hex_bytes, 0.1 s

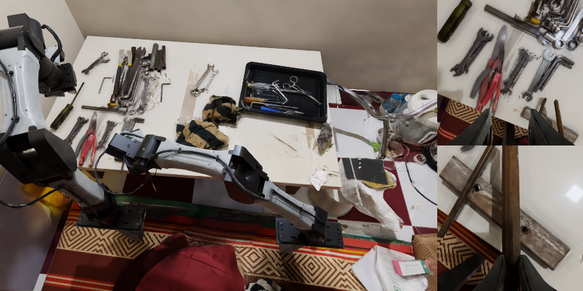R -246 795 379, -31 87 38, 86 9 50, 12. L -434 594 511, -10 95 31, 95 0 31, 30. Camera 863, 1 87 49, 100 -2 0

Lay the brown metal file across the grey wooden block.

7E081083F7EF7ED802FFF800800800800800800AE5
